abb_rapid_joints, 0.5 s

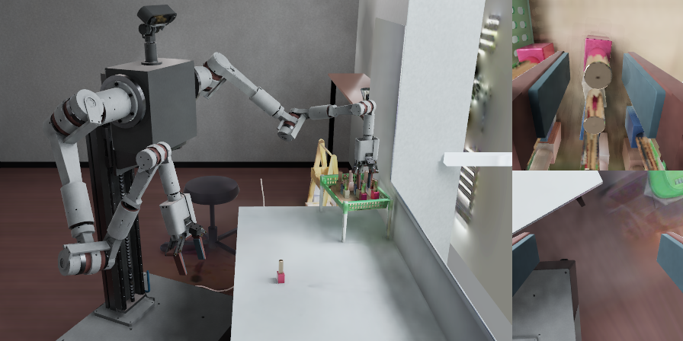R joints 124 -67 -83 -117 28 137 9, 448 -418 246, 24 -1 -97, -4 -100 0, 78. L joints -135 -66 123 -74 -40 104 30, 684 473 195, 0 0 -100, -80 -61 0, 37. Torso joints 601. Base. Camera 1093 -1412 943, -40 85 -34, 91 42 0
T_ROB_R: MoveAbsJ [123.8,-67.0,-83.0,-117.5,28.0,137.4,8.9], vmax, fine, tool0;
T_ROB_R: g_MoveTo 78.2;
T_ROB_L: MoveAbsJ [-135.0,-66.3,122.5,-74.4,-40.0,104.4,30.4], vmax, fine, tool0;
T_ROB_L: g_MoveTo 36.8;
Set_torso [601.0];
Set_base [0.0,0.0,0.0];

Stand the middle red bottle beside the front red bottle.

T_ROB_L: g_MoveTo 5.8;
